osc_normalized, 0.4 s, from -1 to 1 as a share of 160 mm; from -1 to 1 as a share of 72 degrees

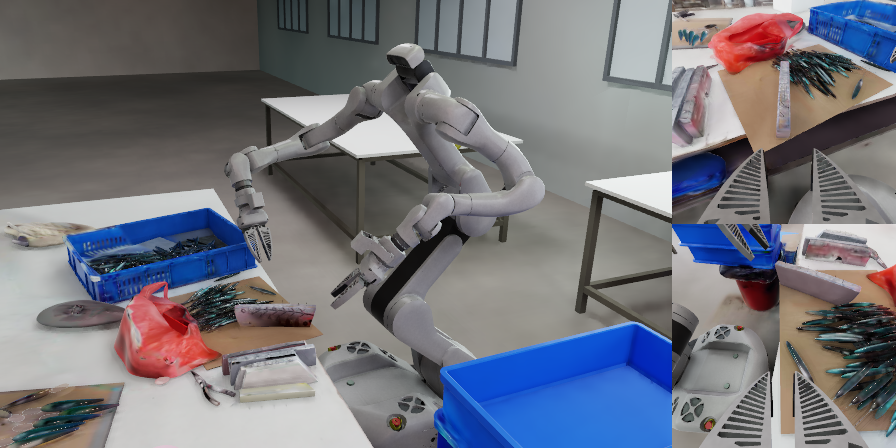R 438 -154 96, -5 61 -79, 100 9 1, 27. L 339 198 86, 64 -31 -71, -42 -91 1, 61. Base. Camera 1010 1639 895, -40 -85 -34, -91 42 0

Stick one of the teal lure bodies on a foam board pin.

[0.153, 0.118, -0.103, -0.042, 0.010, 0.235, 0.53, 0.093, -0.030, -0.098, 0.000, 0.000, 0.000, -0.04, 0.000, 0.000, 0.000]
